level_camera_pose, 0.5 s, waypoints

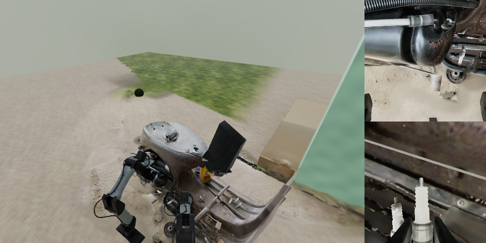R 36 1230 740, 12 90 42, 96 0 -28, 20. L -247 964 859, 28 88 39, 82 -1 -57, 98. Camera 1273, 0 51 86, 100 0 0
R509807435512590542596500472020 L438741465528588539582499443098

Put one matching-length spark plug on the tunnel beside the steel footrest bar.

R509805435513589544596500473006
